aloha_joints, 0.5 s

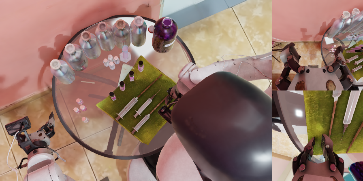R joints -66 -43 30 -116 -61 -38 63, 215 -97 13, -5 32 -95, 99 16 1, 20. L joints 88 -76 -112 -118 57 -24 -64, 458 347 233, 80 -21 -56, -25 -97 1, 120. Camera 172 130 1389, 13 -10 -99, -63 -78 0
[1.537, -1.322, -1.959, -2.060, 0.992, -0.427, -1.117, 1.00, -1.155, -0.750, 0.518, -2.021, -1.064, -0.669, 1.101, 0.17]

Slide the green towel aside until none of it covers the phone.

[1.537, -1.322, -1.959, -2.060, 0.992, -0.427, -1.117, 1.00, -1.059, -0.541, 0.448, -2.016, -1.221, -0.933, 0.785, 0.17]
